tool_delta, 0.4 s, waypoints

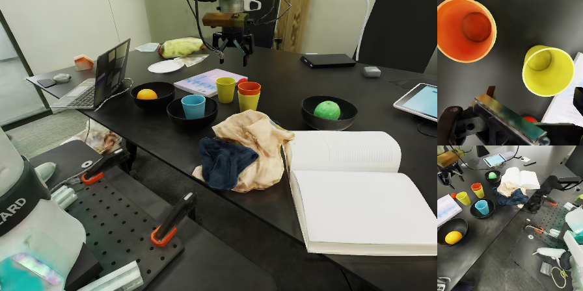R 48 270 857, 4 100 4, -90 2 43, 88. Camera 419, -1 60 80, 100 2 0

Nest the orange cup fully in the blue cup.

R556426488498506513501
